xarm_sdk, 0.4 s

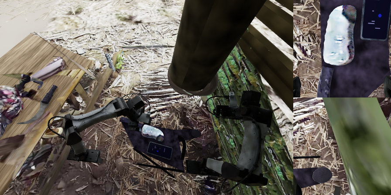R 271 -436 703, 47 3 -88, 3 -100 -2, 98. L 197 27 586, -5 -44 -90, -99 12 0, 95. Camera -94 -20 1378, 52 4 -85, 10 -99 2
right.set_servo_cartesian([270.9, -435.5, 702.9, -178.8, -27.9, 1.0])
right.set_gripper_position(848)
left.set_servo_cartesian([197.2, 27.4, 585.9, 180.0, -26.1, -96.7])
left.set_gripper_position(819)

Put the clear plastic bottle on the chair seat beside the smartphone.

right.set_servo_cartesian([270.9, -435.5, 703.0, -178.8, -27.9, 1.0])
right.set_gripper_position(850)
left.set_servo_cartesian([193.7, 31.2, 591.0, 179.8, -26.3, -96.7])
left.set_gripper_position(823)
